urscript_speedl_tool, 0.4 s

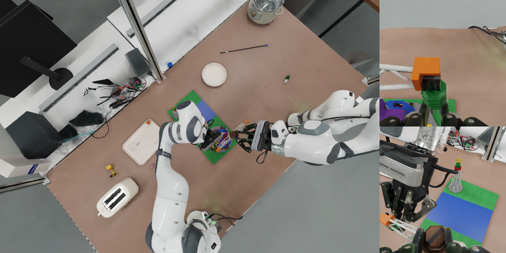R 227 742 62, -62 75 22, 33 -1 95, 26. L 130 878 -2, 47 71 -52, -74 -1 -67, 14. Camera 1181, 0 99 14, 100 0 0

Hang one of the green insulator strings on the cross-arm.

speedl(in_tool([-0.001, 0.000, 0.001, 0.00, 0.00, -0.01]), a=5) # right
rq_move(255) # right
speedl(in_tool([0.004, 0.001, 0.000, 0.02, 0.00, -0.01]), a=5) # left
rq_move(239) # left
